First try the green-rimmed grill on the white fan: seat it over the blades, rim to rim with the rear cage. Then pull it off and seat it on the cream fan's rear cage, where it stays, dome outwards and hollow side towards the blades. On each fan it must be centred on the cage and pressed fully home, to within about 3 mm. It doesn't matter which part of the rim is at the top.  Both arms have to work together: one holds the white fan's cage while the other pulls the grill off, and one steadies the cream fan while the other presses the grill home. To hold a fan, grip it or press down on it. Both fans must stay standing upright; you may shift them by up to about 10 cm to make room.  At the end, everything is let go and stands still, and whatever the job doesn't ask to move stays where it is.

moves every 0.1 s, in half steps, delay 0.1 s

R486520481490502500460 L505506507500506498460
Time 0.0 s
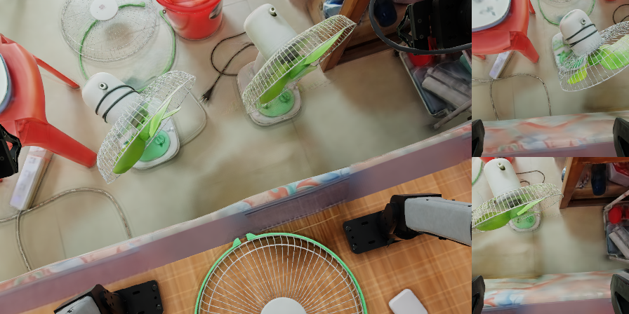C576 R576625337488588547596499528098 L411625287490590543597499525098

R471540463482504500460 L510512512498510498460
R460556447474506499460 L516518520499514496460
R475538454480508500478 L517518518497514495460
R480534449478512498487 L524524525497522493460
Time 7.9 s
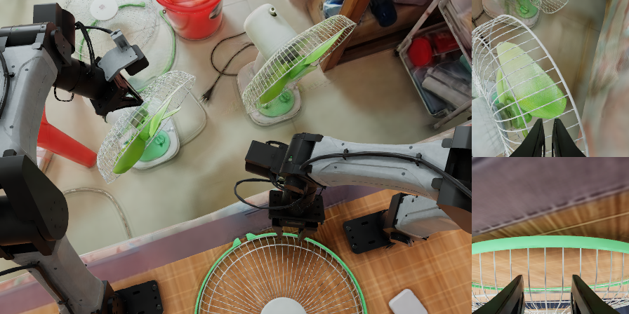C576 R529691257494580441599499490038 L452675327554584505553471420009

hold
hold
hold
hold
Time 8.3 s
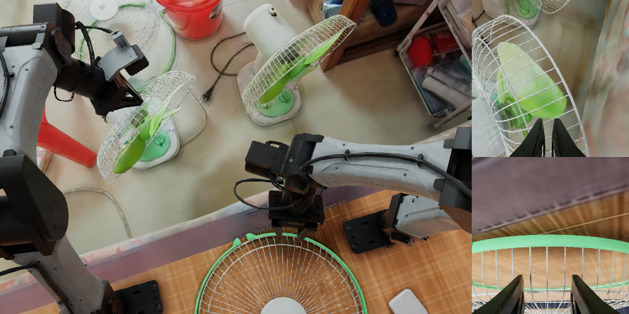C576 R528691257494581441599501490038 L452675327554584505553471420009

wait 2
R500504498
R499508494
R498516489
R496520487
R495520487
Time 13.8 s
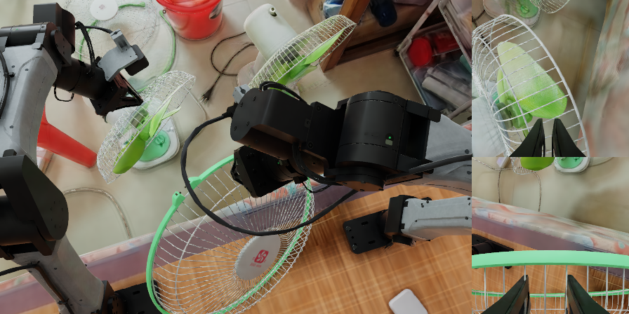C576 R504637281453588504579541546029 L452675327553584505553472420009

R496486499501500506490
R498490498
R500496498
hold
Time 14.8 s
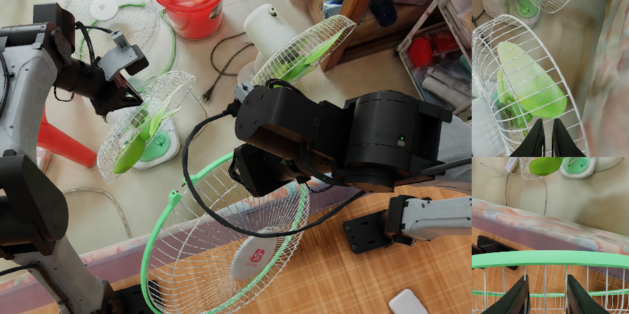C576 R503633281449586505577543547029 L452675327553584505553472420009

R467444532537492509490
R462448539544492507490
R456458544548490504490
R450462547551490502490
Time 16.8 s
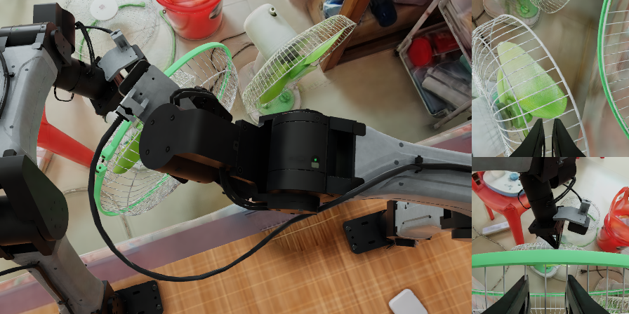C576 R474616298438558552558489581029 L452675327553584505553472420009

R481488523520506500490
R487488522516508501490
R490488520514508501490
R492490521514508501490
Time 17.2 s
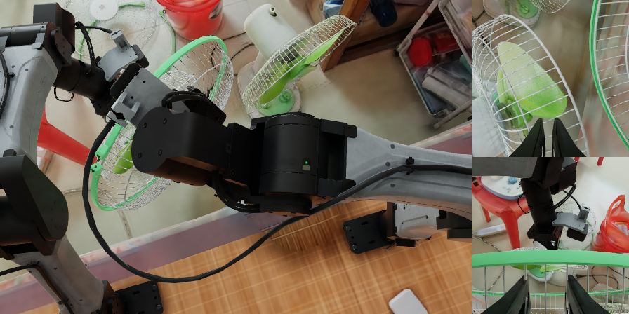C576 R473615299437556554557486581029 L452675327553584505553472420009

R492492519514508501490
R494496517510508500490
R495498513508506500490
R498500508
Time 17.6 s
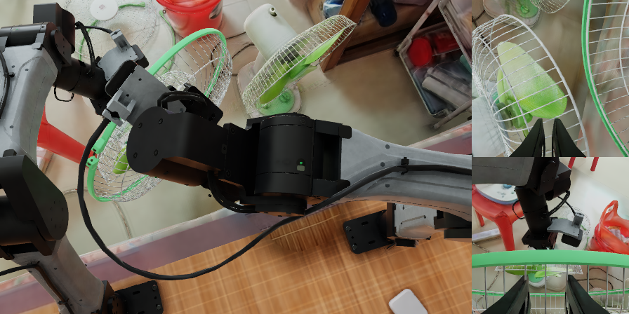C576 R472615301438554558559483579029 L452675327553584505553472420009

R499498504
hold
hold
hold
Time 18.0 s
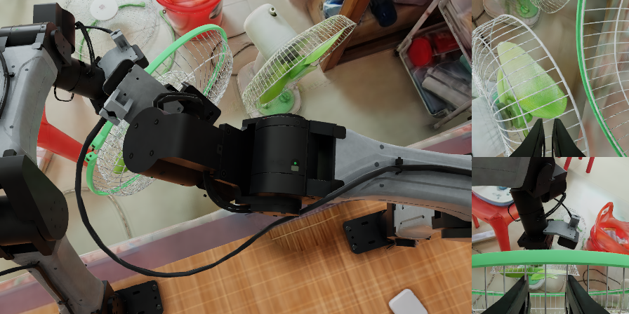C576 R471614302439553560560481578029 L452675327553584505553472420009

hold
R501512494502500500490 L506508501
R500528490506500499490 L514516503502500502500
R499556485513502498490 L512524502
R501574484517502495490 L508528500
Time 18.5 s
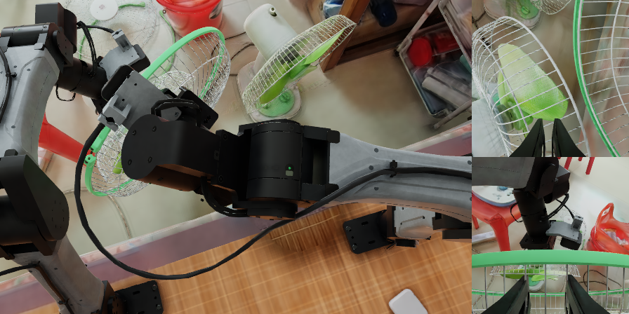C576 R470618301440552560560480577029 L453676328553584505552472420009

R502570488518504500490 L500524500
R496560499517504506490 L496522501
R492554511515504509490 L496524499
R489550516512504511490 L496524497
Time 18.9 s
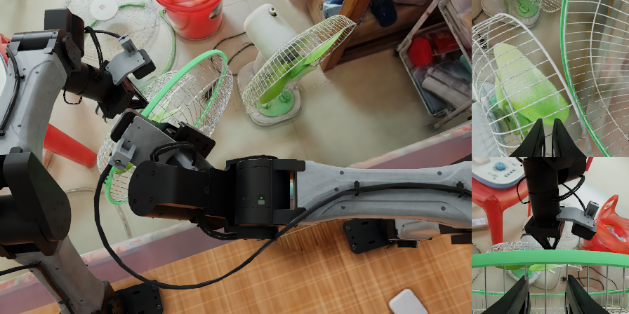C576 R469634298442551563558470576029 L454679327553585505552472419009

R484552517511504508490 L496522497
R480560520507504506490 L495526493
R477572522505504503490 L496528491
R478592520504504499490 L494528489
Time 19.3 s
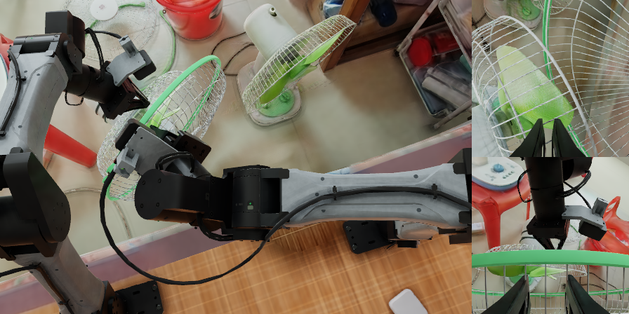C576 R466642299440546566559470575029 L454680328554584508552474419009

R481602523505504497490 L494528489493498503500
R481598525505504497490 L495528487493498503500
R483594523506504499490 L493528486491498502500
R485590522508504502490 L493526486491498504500
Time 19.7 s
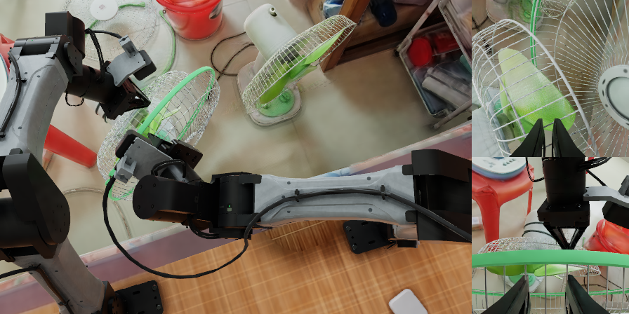C576 R462659301442546567559467574029 L454680329554584509552475418009

R490590518509504504490 L493526486491498504500
R497592516513504507490 L495526487491498504500
R502590513514504511490 L493526486491498504500
R504582509516504513490 L493526486491498504500
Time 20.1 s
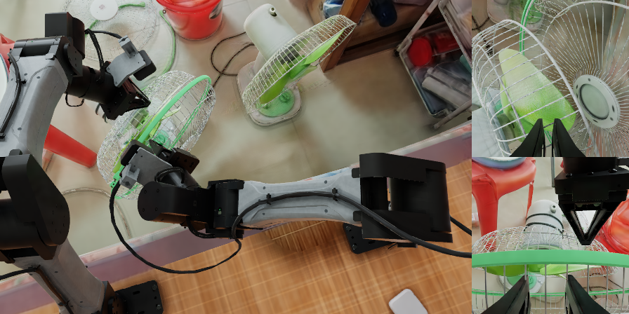C576 R460672301441543568559466573029 L454680329554583510552476418009

R503552507514504513490 L493526486491500504500
R500538508512504513490 L493526486489500504500
R499526506510502512490 L493526486489500504500
R501532504508502510490 L493526486489500504500
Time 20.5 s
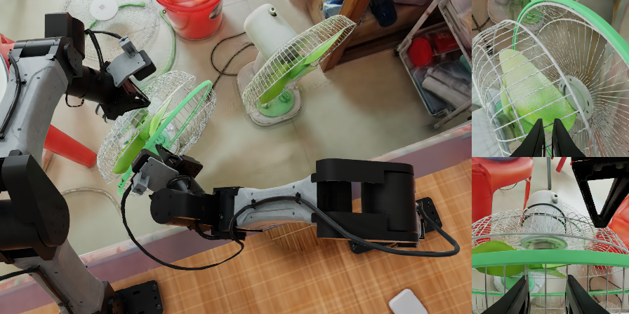C576 R460682303440537571562464570029 L454680329554583510553476418009

R505540503507502506490 L495526487489500504500
R510542502 L496524487489500502500
R510536502 L496524487489500502500
R510524502 L496524487489500502500
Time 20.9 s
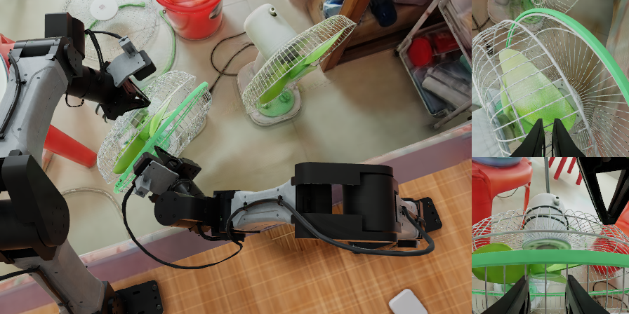C576 R458687303439532573564465569029 L454680329554583510553476418009

R510524502 L496524487489500502500
R510528502505500497490 L496524487489500502500
R510536502 L496524487489500502500
R512536502 L496524487489500502500
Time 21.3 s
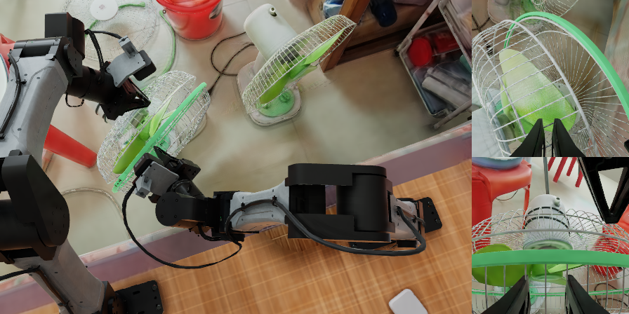C576 R458687303439530573565466568029 L454680329554583510553476418009

R512530500 L497524485489500502500
R512520500 L496524487489500502500
R514516501 L496524487489500502500
R514518501 L497524485489500502500
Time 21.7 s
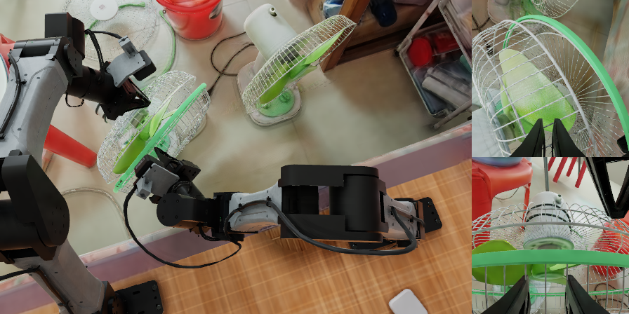C576 R457689303439529573564465568029 L454680329554583510553476418009

R514520501 L497524485489500502500
R512520500 L497524485489500502500
R508514502 L497524485489500502500
R504508501 L497524485489500502500
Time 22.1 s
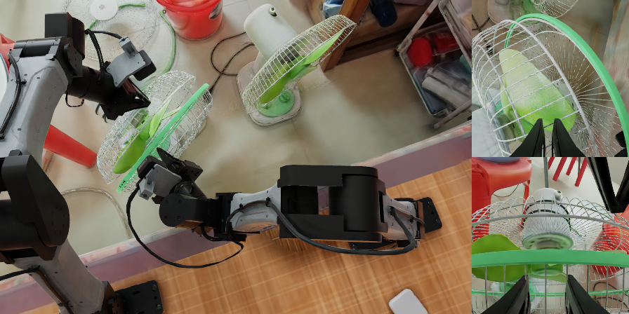C576 R459691303439530573564464568029 L454680329554583510553476418009

L499524485489500502500
L499524485489500502500
L497524485489500502500
L496524487489500502500
L496524487489500502500
R496492499 L497524485489500502500
R491482496496500497490 L497524485489500502500
R488480498 L496524487489500502500
R485478501 L497524485489500502500
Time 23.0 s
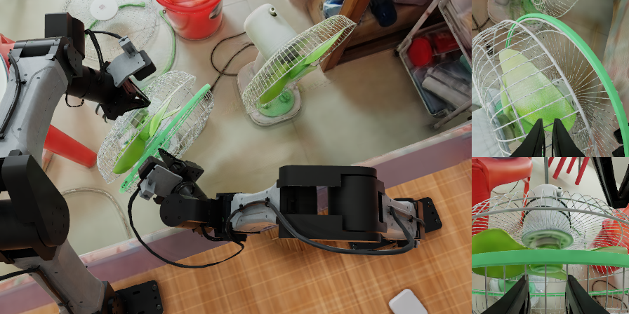C576 R459692303440532573563462568029 L454680329554583510553476418009

R481468504 L497524485489500502500
R476462507 L497524485489500502500
R474460507497500505490 L497524485489500502500
R473460505497500505490 L497524485489500502500
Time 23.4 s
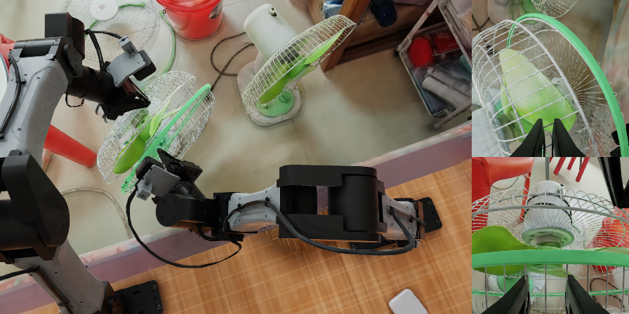C576 R458692303441533573562461568029 L454680329554583510553476418009

R474462507497500505490 L497524485489500502500
R476464507 L499524485489500502500
R480466508499498506490 L499524485489500502500
R482468509499498506490 L496524487489500502500
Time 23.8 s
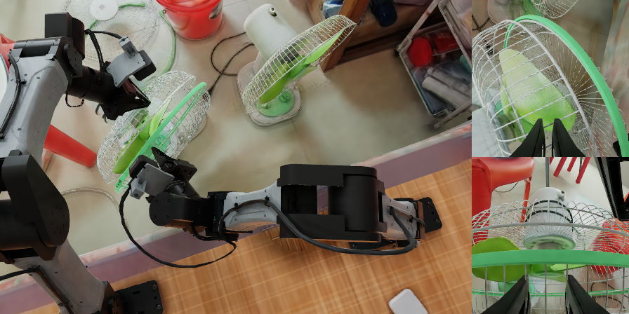C576 R456690304440533573562461568029 L454680329554583510553476418009

R482470507501498506490 L496524487489500502500
R480468506500496508490 L496524487489500502500
R481468504500496508490 L497524485489500502500
R481468504498496508490 L496524487489500502500
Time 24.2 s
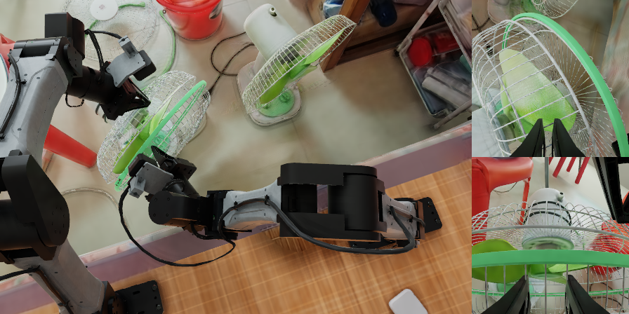C576 R456690304441533574562460568029 L454680329554583510553476418009

R481470502498496508490 L496524487489500502500
R481470502498496508490 L497524485489500502500
R481470502498496508490 L497524485489500502500
R484472501498498508490 L497524485489500502500
R488478500499498506490 L497524485489500502500
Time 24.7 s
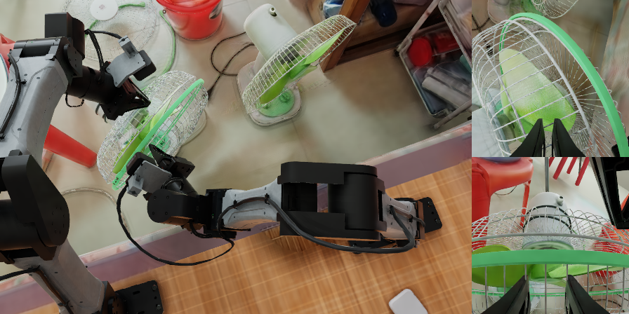C576 R455689305440532573562461568029 L454680329554583510553476418009

R492480498 L499524485489500502500
R492480498499498506490 L499524485489500502500
R494480501499500506490 L497524485489500502500
R496480501501500506490 L496524487489500502500
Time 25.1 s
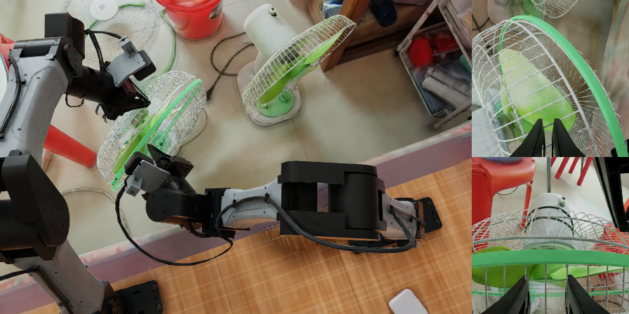C576 R454689305439533572561461569029 L454680329554583510553476418009

R496480501501500506490 L496524487489500502500
R496482499501500506490 L497524485489500502500
R496482499501500506490 L496524487489500502500
R496482499501500506490 L496524487489500502500
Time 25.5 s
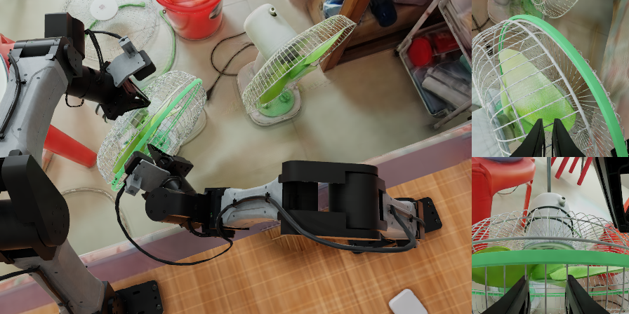C576 R454688305440533572561461569029 L454680329554583510553476418009

R496484499500500508490 L497524485489500502500
R496484499500500508490 L497524485489500502500
R496484499500500508490 L497524485489500502500
R496486499501500506490 L497524485489500502500
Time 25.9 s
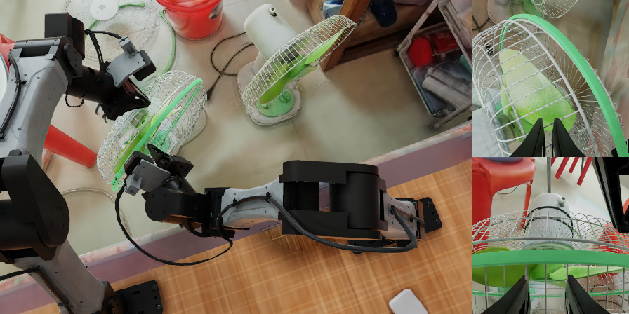C576 R454688305440533572561461569029 L454680329554583510553476418009

R496488499501500506490 L497524485489500502500
R496488499501500506490 L497524485489500502500
R496490501501500506490 L497524485489500502500
R498492502 L497524485489500502500
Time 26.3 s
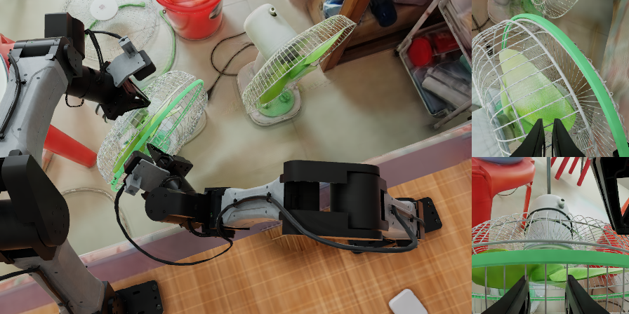C576 R454687305439532572562462569030 L454680329554583510553476418009

R498492502 L499524485489500502500
L499524485489500502500
L497524485489500504500
L496524487489500504500
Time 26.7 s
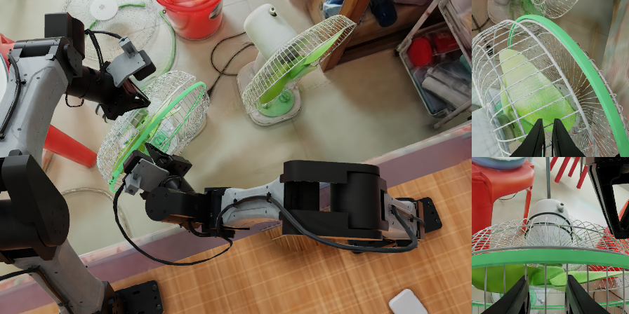C576 R453686305438531573562463569030 L454680329554583510553476418009

L496524487489500502500
R502504500 L495524487489500502500
R502506500 L495524487489500504500
R502504500 L496524487489500504500
R507504497502500500490 L496524487489500502500
R511504494504500503490 L495524487489500502500
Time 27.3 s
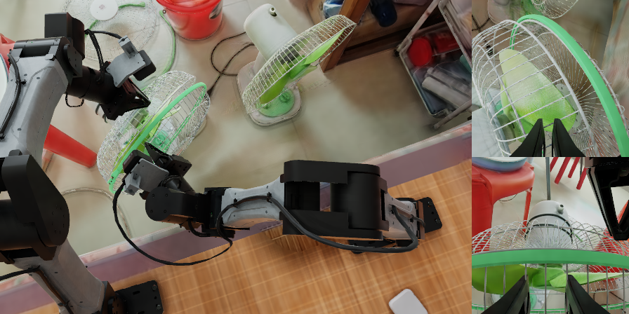C576 R453686305438530573563463569030 L454680329554583510553476418009

R516504491505498505490 L495524487489500504500
R518504491505498505490 L496524487489500504500
R520504492507498506490 L496524487489500502500
R518504489507498504490 L495524487489500502500
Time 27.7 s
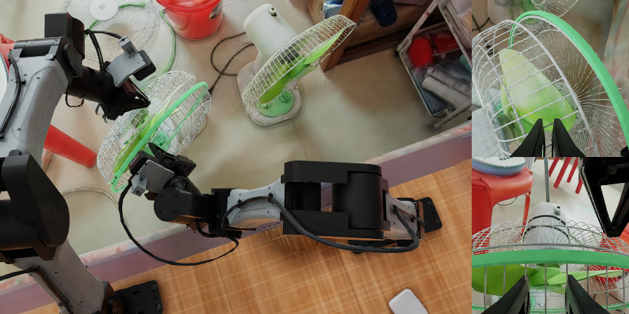C576 R456685305437527573563464569030 L454680329554583510553476418009

R517506487507498504490 L495524487489500502500
R517506485507498504490 L496524487489500502500
R513516488 L497524485489500504500
R516550493502500488490 L499524485489500504500
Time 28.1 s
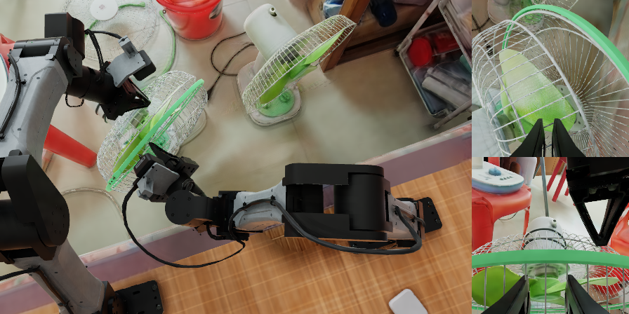C576 R457680304434518573566467568030 L454680329554583510553476418009

R511560494499498484490 L496524487489500502500
R507568493499498484490 L495524487489500502500
R507574495497498483490 L495524487491500504500
R507576495497498483490 L496524487489500504500
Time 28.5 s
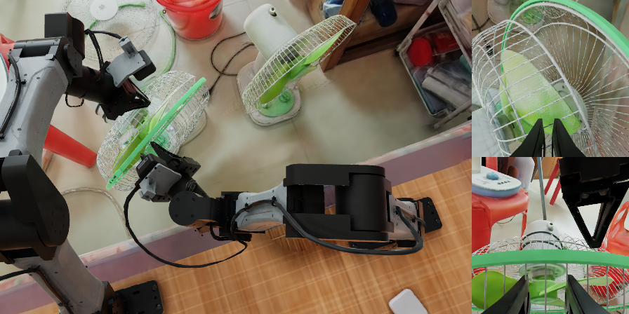C576 R457680304434516573567467567030 L454680329554583510553476418009

R503574496497498485490 L496524487489500502500
R500572498497498485490 L495524487489500502500
R500572498497498485490 L495524487489500502500
R500570498497498485490 L496524487489500502500
